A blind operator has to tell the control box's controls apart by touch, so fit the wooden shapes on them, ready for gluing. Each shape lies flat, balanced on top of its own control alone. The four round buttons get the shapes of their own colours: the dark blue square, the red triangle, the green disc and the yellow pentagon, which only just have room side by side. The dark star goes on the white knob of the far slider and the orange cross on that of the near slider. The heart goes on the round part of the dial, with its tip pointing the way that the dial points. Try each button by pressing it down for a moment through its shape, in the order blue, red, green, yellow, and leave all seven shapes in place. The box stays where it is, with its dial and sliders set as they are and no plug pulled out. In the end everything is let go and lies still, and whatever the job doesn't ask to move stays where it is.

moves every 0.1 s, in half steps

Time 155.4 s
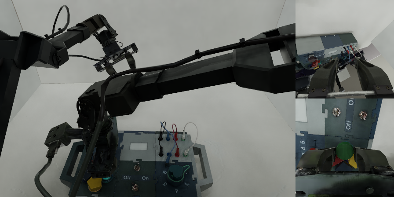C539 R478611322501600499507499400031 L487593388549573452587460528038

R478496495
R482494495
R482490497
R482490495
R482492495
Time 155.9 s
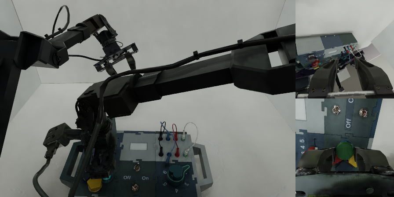C539 R477611322500600499507499400031 L487593388549573452587460528038

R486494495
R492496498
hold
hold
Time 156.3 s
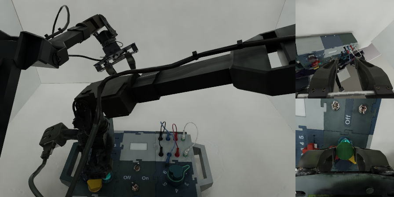C539 R476610321499600499508499400031 L487593388549573452587460528038

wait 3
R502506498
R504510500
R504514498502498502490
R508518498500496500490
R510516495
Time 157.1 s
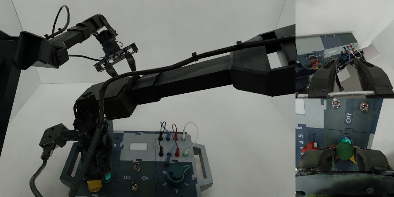C539 R475611321497600500508500400031 L487593388549573452587460528038

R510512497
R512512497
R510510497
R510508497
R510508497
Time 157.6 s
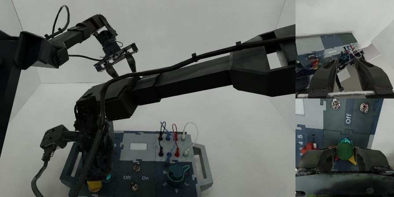C539 R476612321498600500509500400031 L487593388549573452587460528038

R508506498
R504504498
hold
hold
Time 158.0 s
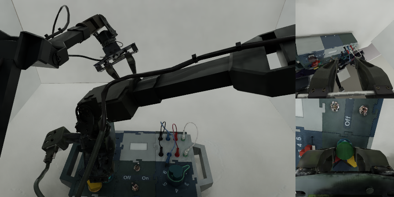C539 R476613321499600499509500400031 L487593388549573452587460528038

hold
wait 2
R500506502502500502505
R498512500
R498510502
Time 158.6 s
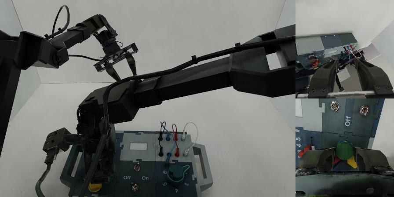C539 R476614321498600500509500400032 L487593388549573452587460528038

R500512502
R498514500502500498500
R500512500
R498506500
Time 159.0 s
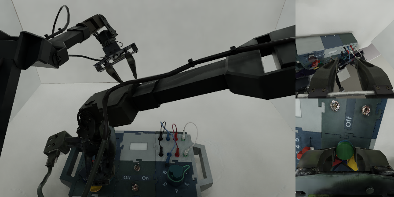C539 R476616321498600501510501401032 L487593388549573452587460528038

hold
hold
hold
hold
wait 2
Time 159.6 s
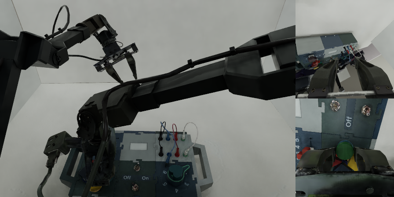C539 R476616321499600501510501400032 L487593388549573452587460528038

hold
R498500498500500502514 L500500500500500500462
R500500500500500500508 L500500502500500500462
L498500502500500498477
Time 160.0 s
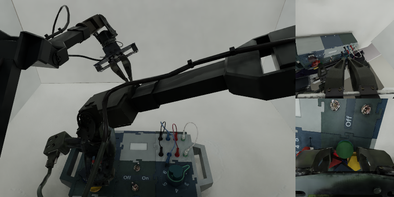C539 R476616321498600501510501400040 L487593388549573451587460528002

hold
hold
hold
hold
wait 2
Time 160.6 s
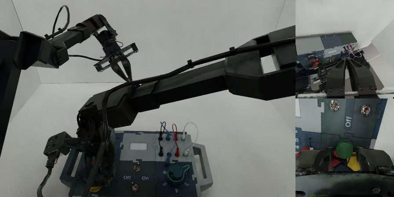C539 R476616321499600501510501400040 L487593387549572451587460528000

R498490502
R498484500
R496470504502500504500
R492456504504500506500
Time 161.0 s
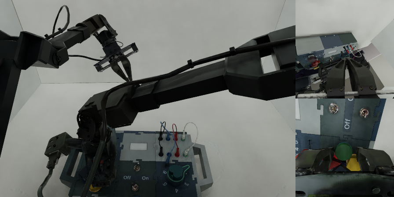C539 R477616321500600500510500400040 L487593387549572451587460528000

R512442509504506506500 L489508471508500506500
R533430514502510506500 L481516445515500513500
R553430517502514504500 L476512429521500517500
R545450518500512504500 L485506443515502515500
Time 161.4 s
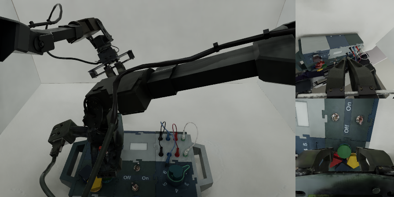C539 R482607321499600501505501400040 L483595380544579458589463525000

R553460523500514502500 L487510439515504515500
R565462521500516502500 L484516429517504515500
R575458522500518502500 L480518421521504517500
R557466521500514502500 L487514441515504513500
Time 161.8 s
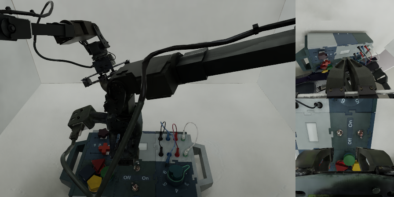C539 R492601324499600501497501400040 L480598369537586465593469521000

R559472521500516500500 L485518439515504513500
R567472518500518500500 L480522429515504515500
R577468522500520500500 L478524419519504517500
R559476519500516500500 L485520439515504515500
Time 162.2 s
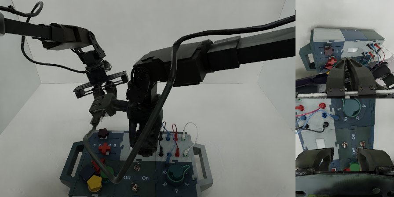C539 R503596327499600501488501401040 L477600358529592474595474516000

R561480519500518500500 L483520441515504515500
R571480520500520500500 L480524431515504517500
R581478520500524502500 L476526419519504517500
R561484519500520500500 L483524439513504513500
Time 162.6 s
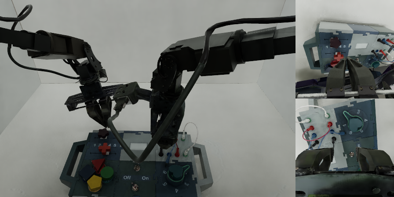C539 R514593330499600501476501403040 L473603347521596484597480511000

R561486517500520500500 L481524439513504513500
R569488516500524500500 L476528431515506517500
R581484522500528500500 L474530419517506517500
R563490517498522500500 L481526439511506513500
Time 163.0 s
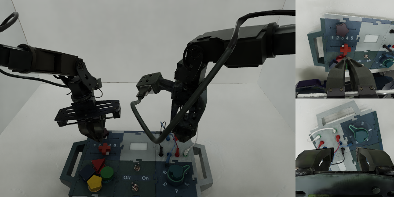C539 R525590332499600501464501407040 L470605336514599494599486507000

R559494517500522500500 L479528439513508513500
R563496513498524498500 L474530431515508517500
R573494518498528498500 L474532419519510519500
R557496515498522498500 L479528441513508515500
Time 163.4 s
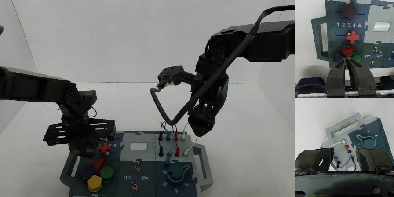C539 R535589335499600501452501412040 L467608325507600505600493503000

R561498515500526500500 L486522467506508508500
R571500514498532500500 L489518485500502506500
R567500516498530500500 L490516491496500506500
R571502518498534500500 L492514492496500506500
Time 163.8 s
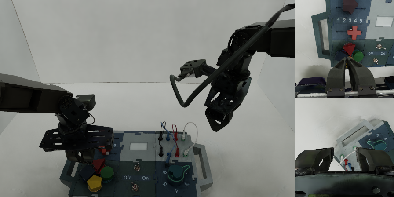C539 R544588337499600501439501420040 L466608323506600508600494501000

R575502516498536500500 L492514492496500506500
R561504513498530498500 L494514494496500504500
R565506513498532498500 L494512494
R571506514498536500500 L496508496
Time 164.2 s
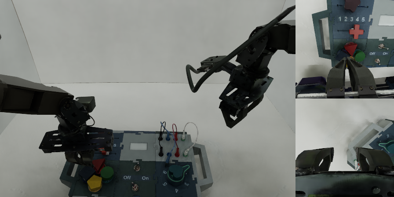C539 R555587339499600501426501432040 L465609322505600506600495501000

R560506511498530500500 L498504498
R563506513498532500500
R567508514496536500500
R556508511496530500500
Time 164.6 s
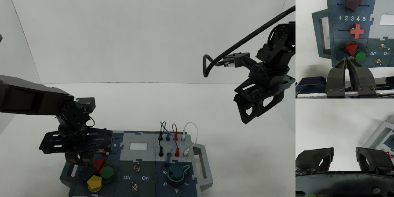C539 R566588342499600501414500448040 L465610322504600506600496501000

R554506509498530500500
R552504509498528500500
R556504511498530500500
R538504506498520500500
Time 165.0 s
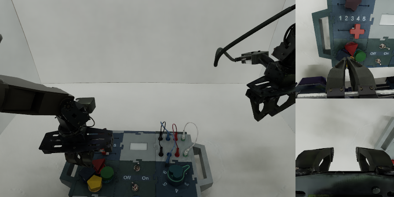C539 R575588344500600501407500464040 L465610322504600506600496501000

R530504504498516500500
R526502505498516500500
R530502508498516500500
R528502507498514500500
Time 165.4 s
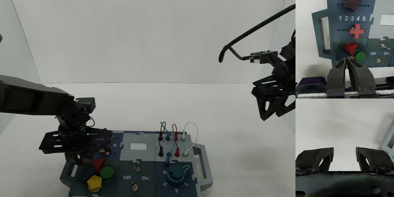C539 R579588344500600501404500472040 L465610322504600506600496501000

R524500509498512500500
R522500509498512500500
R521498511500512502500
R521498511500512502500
